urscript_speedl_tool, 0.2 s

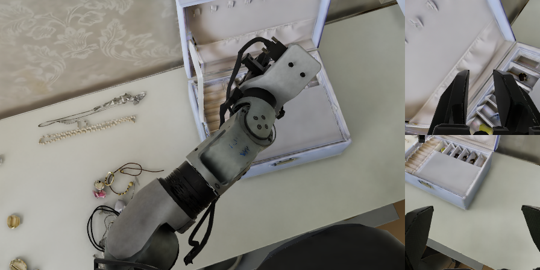R 313 566 173, -57 57 59, 74 5 67, 82. L 107 629 323, 32 46 83, 76 40 -52, 22. Camera 769, 0 95 31, 100 0 0

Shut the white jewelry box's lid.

speedl(in_tool([0.000, 0.000, 0.000, 0.00, 0.00, 0.00]), a=5) # right
rq_move(0) # right
speedl(in_tool([0.012, -0.127, -0.054, 0.31, 0.28, 1.12]), a=5) # left
rq_move(184) # left
